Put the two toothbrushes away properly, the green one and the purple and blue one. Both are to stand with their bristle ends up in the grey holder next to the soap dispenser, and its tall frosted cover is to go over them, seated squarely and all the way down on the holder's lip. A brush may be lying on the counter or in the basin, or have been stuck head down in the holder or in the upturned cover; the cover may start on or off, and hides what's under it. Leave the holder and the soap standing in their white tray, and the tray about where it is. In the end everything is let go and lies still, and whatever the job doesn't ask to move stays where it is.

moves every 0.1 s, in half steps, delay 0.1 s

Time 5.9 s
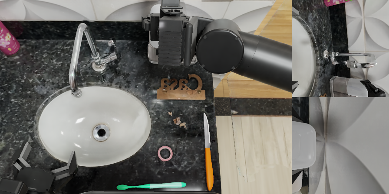C571 R509646355501570571600500499074e585601276 L440662278517528595598503481107e423619145

R500500500500500500460
R500492500
R500486500
R500464502
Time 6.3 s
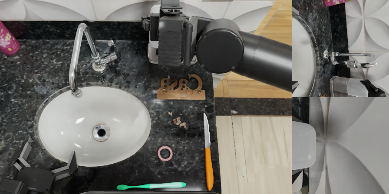C571 R509646355501571571600500499074e585600276 L440662278517528595598503481107e423619145

R500446502
R500416504
R502400504e503436506
R494396501e499432506
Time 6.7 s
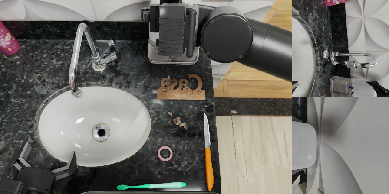C571 R509635354500572570600500500074e585595277 L440662278517528595598503481107e423619145

R490404495
R464440472
R442468454
R424496438e460476514
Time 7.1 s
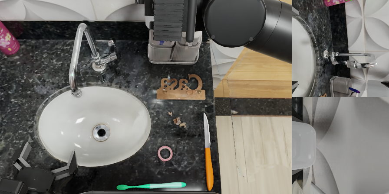C571 R505620351502570571600500498074e582586279 L440662278517528595598503481107e423619145

R418506436e454470516
R431518443
R439530450
R461564466
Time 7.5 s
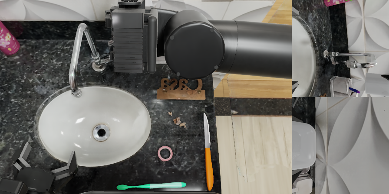C571 R490622339501570571600500499074e574584281 L440662278517528595598503481107e423619145

R476590478e477508506
R493610489e486508503
R502608496
R504614498
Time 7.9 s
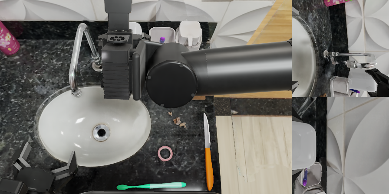C571 R485640336500570572600501499074e569588283 L440662278517528595598503481107e423619145

R502620496
R502614496
R503608494e480544498
R502582496e482530498
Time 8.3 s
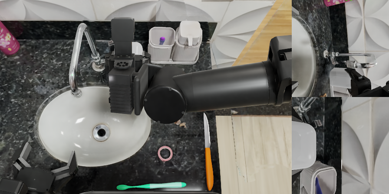C571 R485662336500570571600500499074e566599282 L440662278517528595598503481107e423619145

R502556498
R502530500
R500518498
R500506502
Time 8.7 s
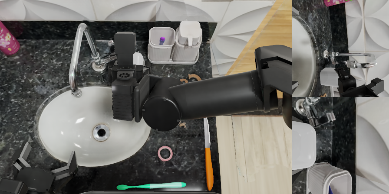C571 R486673335501571571600500499074e564603282 L440662278517528595598503481107e423619145

hold
hold
hold
hold
R500500500500500500523 L500500500500500500460
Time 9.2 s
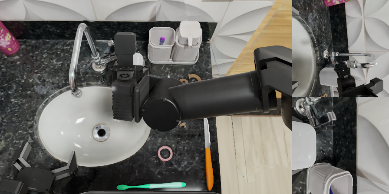C571 R485673335501571571600500499074e564604282 L440662278517528595598503481107e422619145

R500500500500500500523 L500500500500500500460
R500500500500500500519 L500500500500500500460e467494505
R500500500500500500505 L500500500500500500461e467494505
R499488488 L504502496500502500475
